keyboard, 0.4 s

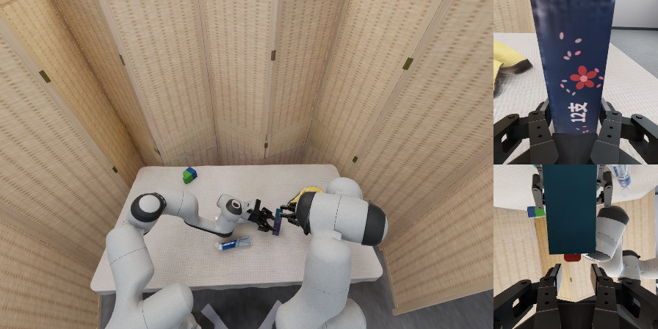R 166 903 533, -97 6 22, -23 -12 -97, 36. L 135 1037 531, 89 39 -24, -22 -9 -97, 51. Camera 1098, -1 73 69, 100 2 0

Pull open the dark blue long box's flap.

R> d1 f7 s1 x1 L> x40
